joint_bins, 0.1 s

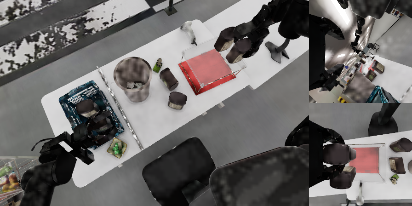R joints 57 -97 -44 -94 -8 16 72, 398 -530 245, 0 1 -100, 99 -14 0, 65. L joints -59 70 -82 -92 -91 -8 70, 401 157 344, -3 -100 0, 82 -3 -57, 96. Camera 208 104 956, 25 -16 -95, -54 -84 0

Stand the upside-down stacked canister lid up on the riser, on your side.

129 127 129 129 127 127 126 131 128 129 128 128 128 128 129 255
